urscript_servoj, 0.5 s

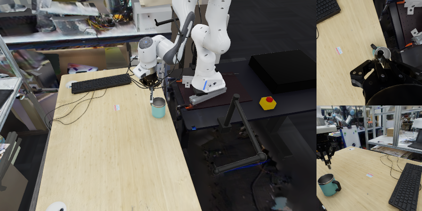R joints 25 -8 -8 -155 -14 139 -43, 355 88 214, -10 -18 -98, -94 34 3, 16. Camera 504 1049 1050, -13 -69 -71, -98 19 0
servoj([0.4406, -0.1310, -0.1365, -2.6972, -0.2505, 2.4306, -0.7458])
rq_move(207)

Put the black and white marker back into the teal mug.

servoj([0.4319, -0.1987, -0.0680, -2.7545, -0.3599, 2.3064, -0.5485])
rq_move(255)
